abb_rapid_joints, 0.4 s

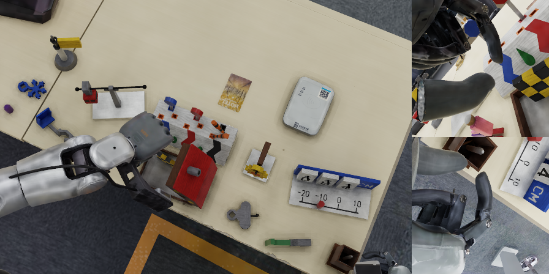R joints 5 -35 29 -101 9 -17 12, 343 -248 109, 9 76 -65, 98 4 18, 13, tips -38 153 33, -10 163 83, -19 121 31, -40 123 35, -59 115 34. L joints -17 35 -44 -103 -51 -32 21, 359 233 71, 11 23 -97, -90 43 0, 19, tips 45 -121 84, 40 -147 118, 16 -111 61, -1 -116 67, -23 -112 66. Camera 140 -5 1228, 25 13 -96, 47 -88 0
T_ROB_R: MoveAbsJ [4.6,-35.0,29.0,-101.0,9.5,-16.8,12.1], vmax, fine, tool0;
T_ROB_R: g_MoveTo 12.9;
T_ROB_R: Set_thumb [-38.5,152.7,33.4];
T_ROB_R: Set_index [-10.1,163.0,82.7];
T_ROB_R: Set_middle [-19.3,120.6,30.7];
T_ROB_R: Set_ring [-39.8,123.4,35.3];
T_ROB_R: Set_little [-58.9,115.4,34.4];
T_ROB_L: MoveAbsJ [-17.2,35.4,-43.9,-103.2,-50.6,-32.3,21.3], vmax, fine, tool0;
T_ROB_L: g_MoveTo 19.2;
T_ROB_L: Set_thumb [44.6,-120.5,83.6];
T_ROB_L: Set_index [40.2,-147.4,118.3];
T_ROB_L: Set_middle [16.2,-110.9,60.9];
T_ROB_L: Set_ring [-1.3,-115.7,67.3];
T_ROB_L: Set_little [-22.6,-112.4,66.1];

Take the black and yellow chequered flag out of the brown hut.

T_ROB_R: g_MoveTo 14.7;
T_ROB_R: Set_thumb [-37.8,153.0,33.4];
T_ROB_R: Set_index [-9.9,162.2,82.5];
T_ROB_L: MoveAbsJ [-18.3,33.7,-45.2,-101.4,-51.7,-32.5,20.5], vmax, fine, tool0;
T_ROB_L: g_MoveTo 24.3;
T_ROB_L: Set_thumb [44.6,-120.6,83.3];
T_ROB_L: Set_index [40.2,-147.0,118.1];
